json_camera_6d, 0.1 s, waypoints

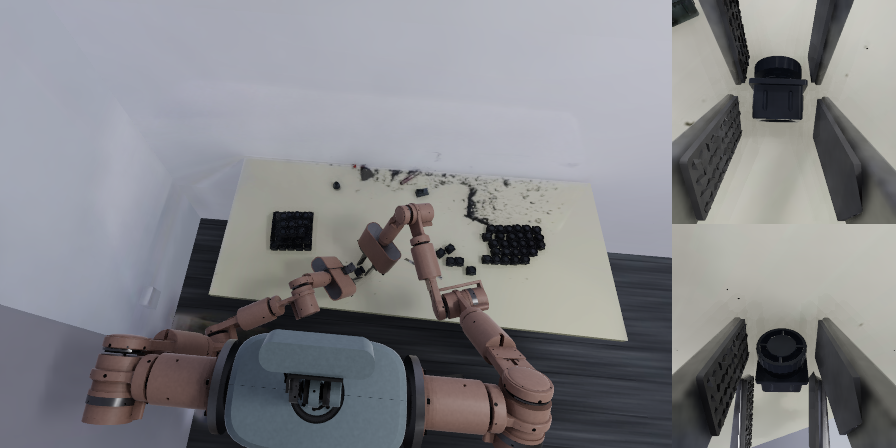R 102 157 1333, -28 56 78, 55 76 -35, 38. L 65 176 1319, 52 4 85, 53 77 -36, 40. Camera 1293, 1 -43 -90
{"right": {"position": [0.102, 0.157, 1.333], "rotation": [0.786, -0.328, 0.524, 0.550, 0.757, -0.352], "gripper": 0.038}, "left": {"position": [0.065, 0.176, 1.319], "rotation": [0.670, -0.635, -0.383, 0.528, 0.771, -0.356], "gripper": 0.040}}

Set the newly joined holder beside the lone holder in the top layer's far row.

{"right": {"position": [0.090, 0.162, 1.326], "rotation": [0.648, -0.118, 0.753, 0.549, 0.758, -0.353], "gripper": 0.039}, "left": {"position": [0.053, 0.142, 1.233], "rotation": [0.792, -0.541, -0.283, 0.426, 0.821, -0.379], "gripper": 0.048}}
